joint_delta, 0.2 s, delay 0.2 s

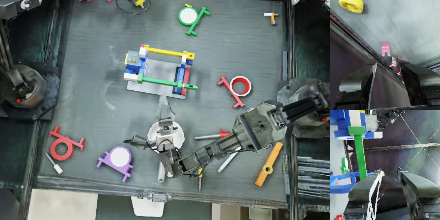R joints 28 49 -8 -92 111 36, -33 10 161, 93 24 27, -27 0 96, 28. L joints 48 22 1 16 69 74, 368 224 86, 15 20 -97, -85 53 -2, 34. Camera -272 -11 1031, 23 1 -97, 7 -100 0

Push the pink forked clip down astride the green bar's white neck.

R500500500500500500501 L511523521507461489501
